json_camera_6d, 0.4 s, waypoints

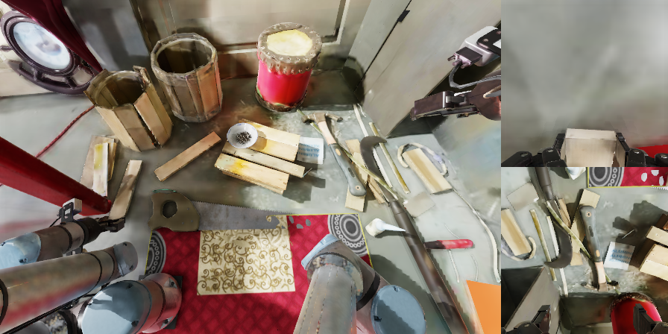R 377 -110 433, 3 -3 100, -100 1 3, 88. L -482 186 748, 3 0 100, -100 -4 3, 56. Camera 764, -1 -45 -89
{"right": {"position": [0.377, -0.110, 0.433], "rotation": [0.014, 1.000, 0.026, -0.999, 0.013, 0.033], "gripper": 0.088}, "left": {"position": [-0.482, 0.186, 0.748], "rotation": [-0.043, 0.999, 0.002, -0.999, -0.043, 0.031], "gripper": 0.056}}

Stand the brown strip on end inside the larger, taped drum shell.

{"right": {"position": [0.377, -0.110, 0.433], "rotation": [0.014, 1.000, 0.026, -0.999, 0.013, 0.033], "gripper": 0.088}, "left": {"position": [-0.428, 0.119, 0.636], "rotation": [-0.203, 0.975, 0.088, -0.978, -0.206, 0.030], "gripper": 0.015}}
